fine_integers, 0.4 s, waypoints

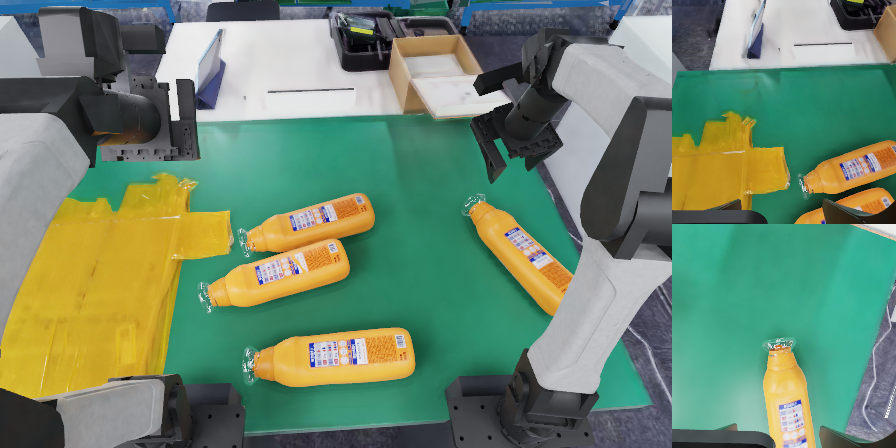R 399 -318 204, 30 -2 -95, 29 -95 11, 74. L 333 252 326, 75 -1 -66, -1 -100 1, 74. Camera -92 30 736, 58 -3 -81, -3 -100 1
39881,-31820,20368,30033,4751,4513,7400,33326,25151,32612,28561,-73,12853,7400

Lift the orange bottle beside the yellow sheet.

40332,-34170,11497,30492,7163,1268,7400,33324,25151,32609,28562,-73,12851,7400
